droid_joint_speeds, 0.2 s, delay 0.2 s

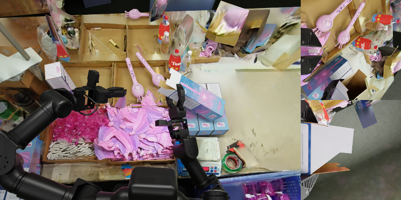R joints -7 -17 28 -117 55 25 1, 588 -98 310, 96 15 22, -13 -45 88, 86. L joints 34 116 43 -108 126 36 -2, 527 163 344, 49 -60 -63, -54 -78 32, 18. Camera 35 4 1282, 43 2 -90, 5 -100 1

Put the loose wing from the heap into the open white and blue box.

[0.01, 0.02, 0.30, -0.08, 0.24, 0.46, -0.13, 0.35, 0.31, 0.36, 0.27, -0.32, 1.10, -1.50, 0.92, 1.00]
